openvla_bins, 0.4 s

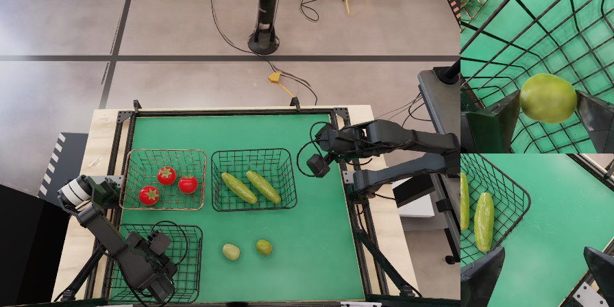R 285 -2 894, -30 7 95, 73 -62 27, 79. L -262 328 930, -14 14 98, 78 63 2, 53. Camera 1033, -1 -43 -90

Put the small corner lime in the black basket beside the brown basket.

128 128 128 128 128 128 255 126 130 136 128 128 128 74
